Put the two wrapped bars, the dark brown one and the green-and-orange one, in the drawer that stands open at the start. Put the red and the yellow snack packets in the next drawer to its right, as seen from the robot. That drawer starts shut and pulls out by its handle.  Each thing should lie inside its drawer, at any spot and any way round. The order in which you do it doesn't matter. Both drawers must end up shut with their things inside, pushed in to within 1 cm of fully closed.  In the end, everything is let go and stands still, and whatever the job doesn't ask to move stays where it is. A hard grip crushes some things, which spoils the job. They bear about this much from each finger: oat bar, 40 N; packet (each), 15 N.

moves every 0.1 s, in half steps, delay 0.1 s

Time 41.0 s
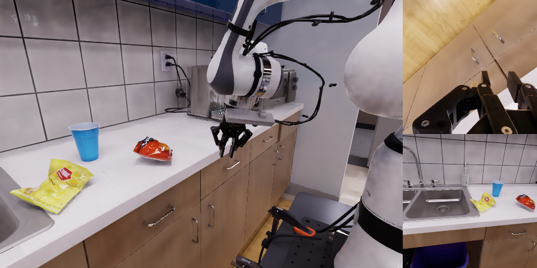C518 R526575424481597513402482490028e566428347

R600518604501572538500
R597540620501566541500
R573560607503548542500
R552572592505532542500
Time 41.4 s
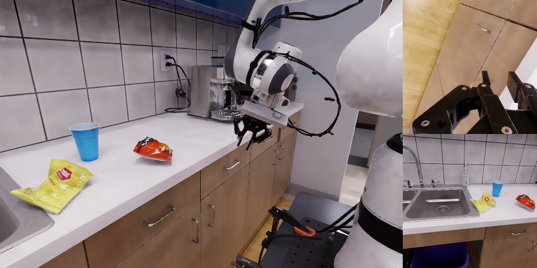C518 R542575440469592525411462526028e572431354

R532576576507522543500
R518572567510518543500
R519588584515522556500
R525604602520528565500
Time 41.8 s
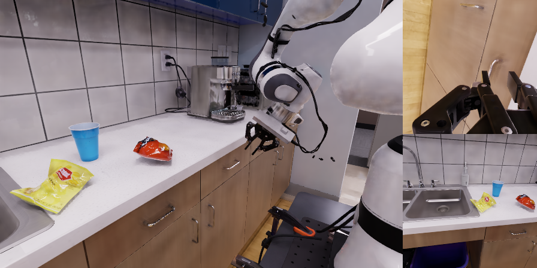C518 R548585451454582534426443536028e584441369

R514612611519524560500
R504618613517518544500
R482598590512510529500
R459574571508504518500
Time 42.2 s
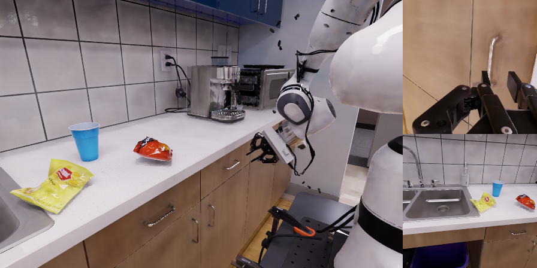C518 R551600465440565546448424539028e596456381

R460540545506500508500
R472516526506498502500
R482500511
R492496503
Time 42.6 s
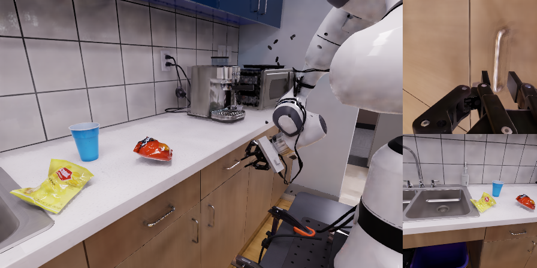C518 R547605471438562548452422539028e598466387

R494496498
R497498495
R495498493
R495498493
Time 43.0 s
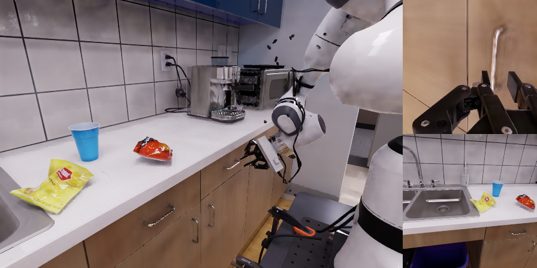C518 R546605472438562548451421538028e597466388

R495498493
R498498493
R498500493
R501498493
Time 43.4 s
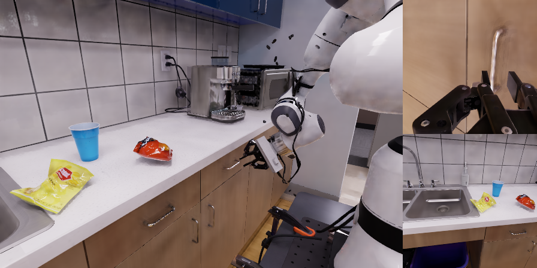C518 R546605471438562548451421537028e597466388

R501498496
R501496499
R501496499
R501496499
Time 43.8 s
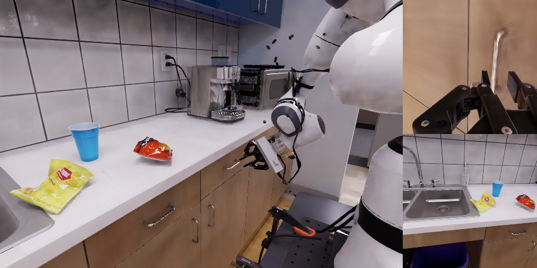C518 R546606471438562548451421537028e597466388

R501496499
R500496500
R500496500
hold
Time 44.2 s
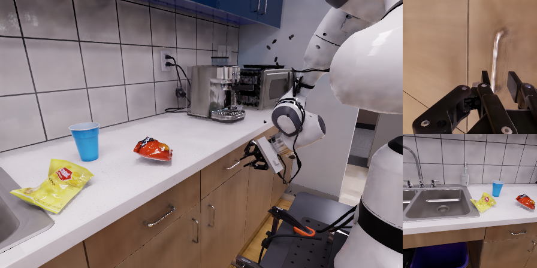C518 R546605471437562548451421537028e597466388

hold
hold
R485510511
R472522523
R461534532
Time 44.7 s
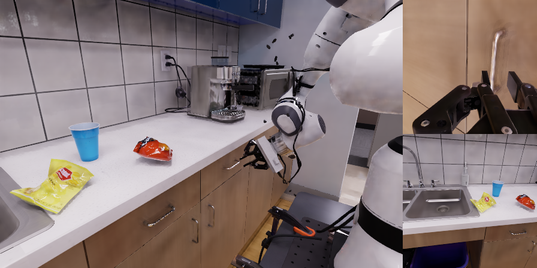C518 R545605471437562548451421537028e596466388

R456544541
R461552541
R470554540
R482550535
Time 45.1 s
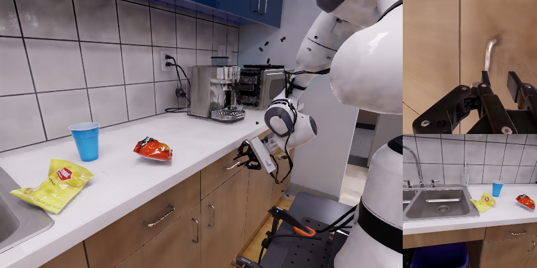C518 R538607474436561547451420536028e593469390

R491544532
R500538527497504497500
R504532522497504497500
R505528518497504497500
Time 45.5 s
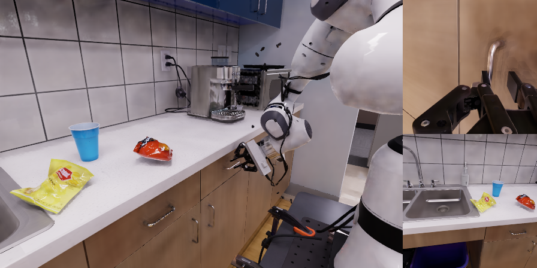C518 R536610476436560548452420536028e592472392

R505526515497504497500
R504524514497504497500
R504524514
R502522513
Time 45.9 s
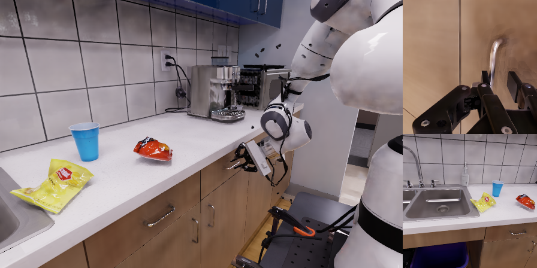C518 R537611477437561548451421536028e592473393

R499516510
R498508506
R497500503
R497496500
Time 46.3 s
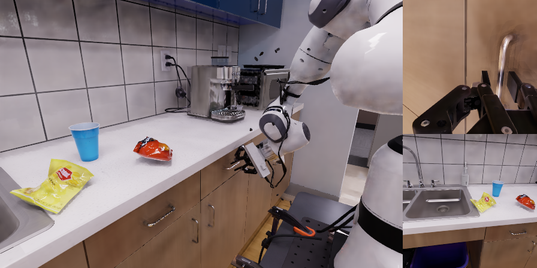C518 R537614478437562548451421537028e591475393

R499492499
R499494499
R500494497
R501494499
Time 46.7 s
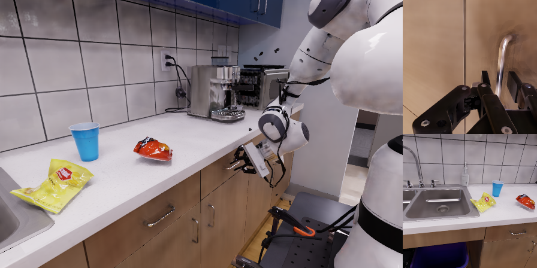C518 R537614478437562548451421537028e591476394

R503496497
R503496497
R503496497
R503496497
R503496497
R501496496
R500496497
R498496496
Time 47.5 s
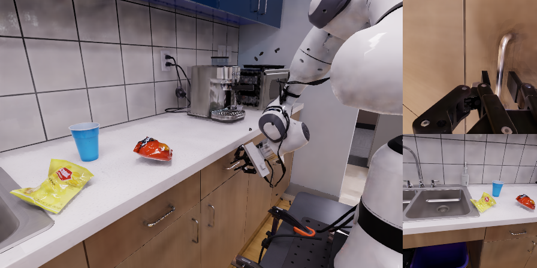C518 R537613478438561548451421538028e592476394

R498496496
R498498496
R498498496
R500498497500500500472
R500500497500500500472
R500500500500500500474
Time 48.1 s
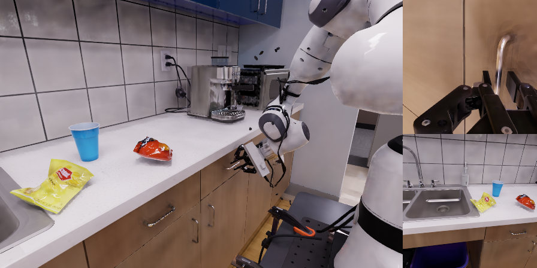C518 R537613478437562548451421538016e591475393

R500500500500500500484
R499500501500500500493
R499500501500500500493
R499500501500500500493
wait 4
R516500488
R532500475498500496493
R565500451495500493493
R597500426492500488493
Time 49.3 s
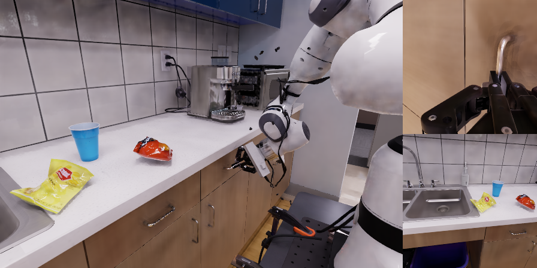C518 R538613477438562548451422538007e592473392

R624500404488500484493
R642500391487498481493
R649500386484498478493
R649500386484498478493
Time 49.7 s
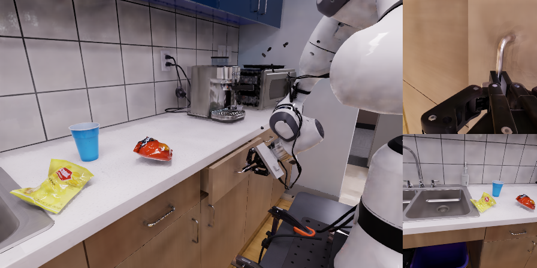C518 R553613465443569545446427542007e595467389

R647502387483498477493
R643502389483498477493
R641502392482498478493
R639502394482498478493
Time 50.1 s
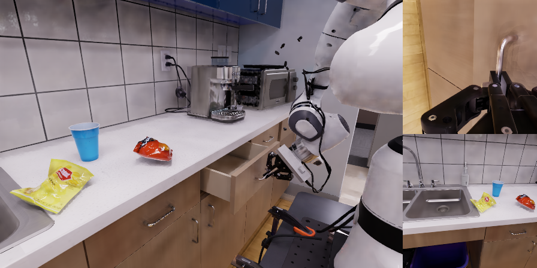C518 R571613452449577540439436547007e597460384

R630500398483498480493
R622500405486500482493
R600500423489500485493
R580500437491500489493
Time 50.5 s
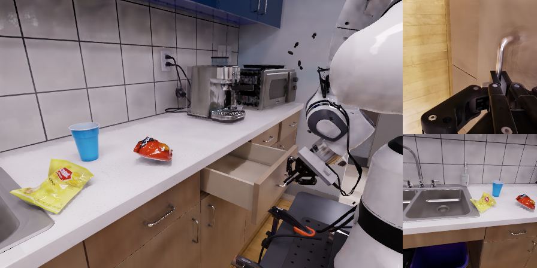C518 R587613440456582535435443551007e599455380

R553500458494498492493
R531500474496498496493
R519500485497496497493
R513500488
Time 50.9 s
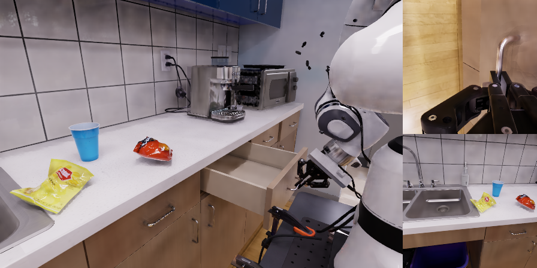C518 R592613436457584534434446552007e600453378

R513500488
R512500489
R512500489
R511500491
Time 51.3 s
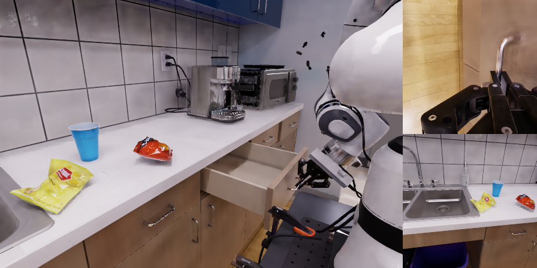C518 R593613435457584533433446551007e600453378

R508500491
R505500494
hold
hold
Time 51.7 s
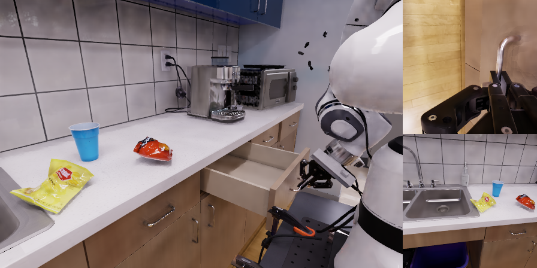C518 R594613434458585532433447552007e600453378

hold
R496500502
R499500501500500500523
R500500500500500500523
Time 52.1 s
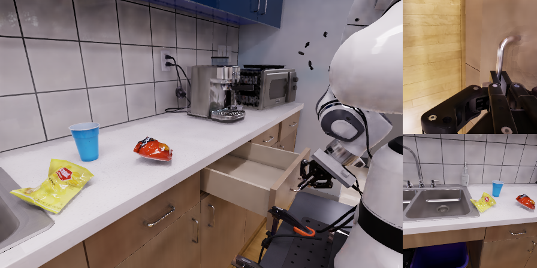C518 R594613434458585532433447552008e600453377

R500500500500500500522
R499500504500500500513
R496500507500498500505
R495500509
